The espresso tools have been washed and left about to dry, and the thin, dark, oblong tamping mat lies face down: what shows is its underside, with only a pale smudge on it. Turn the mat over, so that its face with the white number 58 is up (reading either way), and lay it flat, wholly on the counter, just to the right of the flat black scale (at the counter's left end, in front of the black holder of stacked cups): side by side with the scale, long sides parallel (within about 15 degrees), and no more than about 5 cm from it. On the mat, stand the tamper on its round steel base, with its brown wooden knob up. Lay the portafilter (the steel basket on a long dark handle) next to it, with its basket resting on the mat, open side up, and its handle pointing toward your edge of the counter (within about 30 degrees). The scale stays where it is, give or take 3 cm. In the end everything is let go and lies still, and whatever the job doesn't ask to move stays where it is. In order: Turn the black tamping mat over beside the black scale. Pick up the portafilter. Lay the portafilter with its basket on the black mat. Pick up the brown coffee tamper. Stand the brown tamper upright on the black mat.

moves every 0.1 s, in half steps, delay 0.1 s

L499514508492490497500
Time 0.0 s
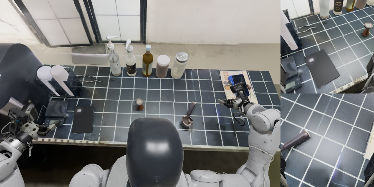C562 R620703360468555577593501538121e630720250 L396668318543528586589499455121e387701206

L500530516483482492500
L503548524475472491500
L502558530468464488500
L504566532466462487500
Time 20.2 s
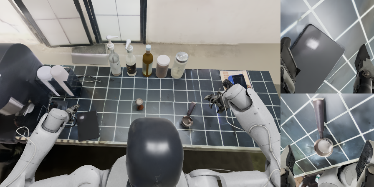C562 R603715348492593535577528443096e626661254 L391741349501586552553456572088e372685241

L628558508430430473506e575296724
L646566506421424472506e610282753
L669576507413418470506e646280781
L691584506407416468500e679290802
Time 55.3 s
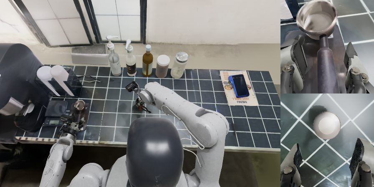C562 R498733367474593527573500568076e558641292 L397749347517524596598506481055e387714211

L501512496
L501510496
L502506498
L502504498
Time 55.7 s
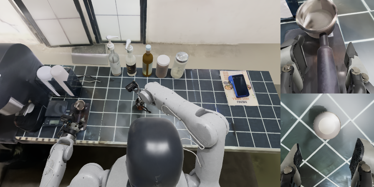C562 R498733367474593527573500568076e558641292 L397750347517525595598506481056e387714211

hold
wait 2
R497514505 L500486498
R493528507 L499470496
R489544510500500498500 L499448494
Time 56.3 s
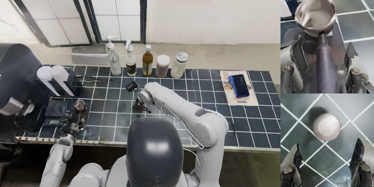C562 R498734368474593527573500568076e557642293 L397749346517525595598505481056e388713210

R488550512 L501438494
R488550512499500496494 L506434497
R489546510500500498494 L510434501
R491534507500500500494e504528526 L513444504
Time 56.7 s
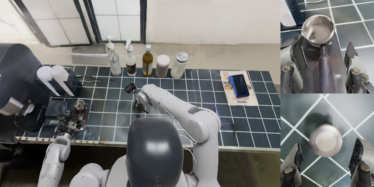C562 R496743370476593528573499568072e554646297 L398738345518525595598505481056e389712208

R497526505e511526523 L513456506
R494512501 L508476503
R498504498 L504488501
L498496502
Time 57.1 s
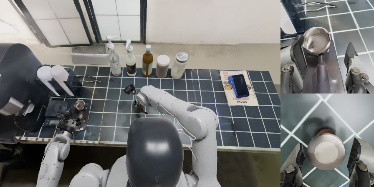C562 R495748371476593528573499568068e554650300 L400731345517525595598505481056e389711207

hold
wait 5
R500500500500500500460
R500500502500500500460
R500500502500500500460
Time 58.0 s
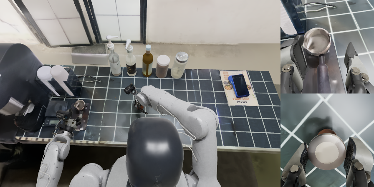C562 R495748371476593527573499568056e555650300 L400731346517525595598505481056e389711208

R500500500500500500460
R500500500500500500460
R500488500 L515496504496506488500
R500478500 L529494508495512478500
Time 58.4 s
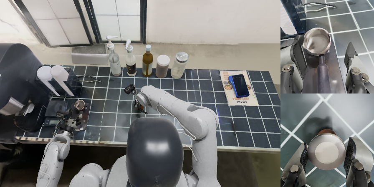C562 R495748371476593527573499568056e555650300 L401731346520526595598502479056e388711209

R498468502495506507490 L544488514494516469504
R499464504492510513490 L553486519493520461504
R503468506489518522490 L562484522492524459506
R505474503486524528490 L564486521492524457500
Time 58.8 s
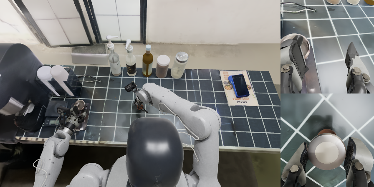C562 R495743370472593524577507564056e558649300 L409728349536523590592479469059e385711214

R506480503482528531490 L565490519488524457506
R506484501480528533490 L567494517484522458500
R506484501483528535490e572522510 L569500517478522461500
R508486499483528535490e574524506 L572506512473524463500
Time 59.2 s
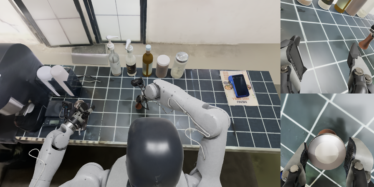C562 R497740371457588520583530546056e569651301 L422726353556517581575448459065e379710224

R506486497485526538490 L572510512471522466500
R508486499487526538490 L574512510469522466500
R508488499489528538490 L574514510467522466500
R508486499489528538490 L574514510467524466500
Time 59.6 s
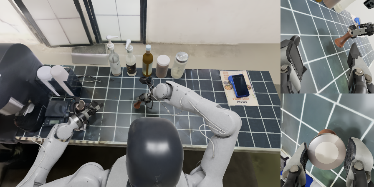C562 R499738370440576522579555526056e583656302 L436727356572515568551422463066e373703238

R508488497491526538490 L574516508465524466500
R508488499493526539490 L572518508465522468500
R506490497495526539490 L572518508466522470505
R506490497497526539490 L572522508466524470505
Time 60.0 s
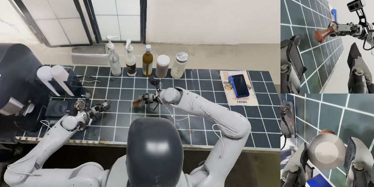C562 R500737370426560532565575509056e595661300 L451727358585508552523405477066e372689259

R506490497500526540490 L572526510468522474505
R508490497500528540490 L574528512471518478500
R510494497499528538490 L573518514482512484500e535508576
R507494495501526538490 L571512516488508489500e530518558
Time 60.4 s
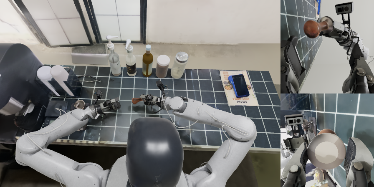C562 R502735370421538548543590499056e605670297 L465730361592500539502400495072e379678283

R507496495505526538490 L557506518493504495500
R505496495509526537490 L547504516
R505498493509524537490 L523504509
R505500493507522535490 L508502501
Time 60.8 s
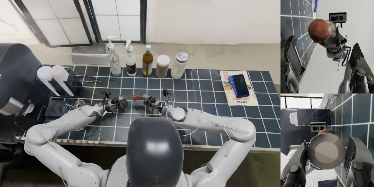C562 R503734371425514564517599499056e609679297 L476730365593499537499400499072e384680292

R503502494504518528490 Le493516493
R499502494505514522490 Le491516491
R495498495504506514490
R493500495e491498507
